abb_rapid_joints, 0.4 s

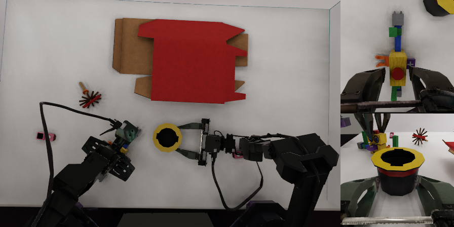R joints 9 49 43 -74 -78 -4, 271 -44 30, 10 97 -21, 100 -10 0, 60. L joints -31 4 48 1 38 3, 222 155 68, -1 1 -100, -61 -79 0, 45. Camera 298 -4 854, 7 -1 -100, -1 -100 1
T_ROB_R: MoveAbsJ [8.7,48.7,43.1,-73.7,-78.0,-3.9], vmax, fine, tool0;
T_ROB_R: g_MoveTo 59.8;
T_ROB_L: MoveAbsJ [-31.5,3.8,48.1,1.1,38.4,2.6], vmax, fine, tool0;
T_ROB_L: g_MoveTo 45.3;

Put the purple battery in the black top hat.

T_ROB_R: MoveAbsJ [6.2,47.2,44.7,-75.7,-77.4,-4.0], vmax, fine, tool0;
T_ROB_R: g_MoveTo 65.2;
T_ROB_L: MoveAbsJ [-31.0,-2.1,47.5,0.4,43.7,4.5], vmax, fine, tool0;
